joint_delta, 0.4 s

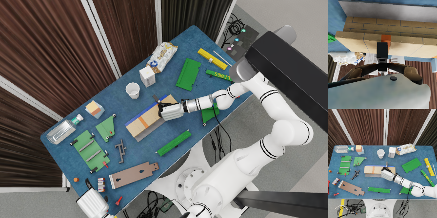R joints 60 -94 -1 -70 -96 51 -65, 455 -45 95, 76 -8 -64, 3 100 -9, 15, tips -10 81 127, -8 120 133, -15 88 81, -33 87 76, -52 92 73. L joints -2 -67 -3 -94 85 89 16, 321 432 187, 53 -15 -84, 85 10 52, 103, tips -8 39 137, -9 158 146, 6 89 89, 23 90 84, 42 97 82. Camera 139 207 1201, 26 -21 -94, -64 -77 0

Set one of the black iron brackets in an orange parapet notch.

R516511511469534450452485t500500500i500501500
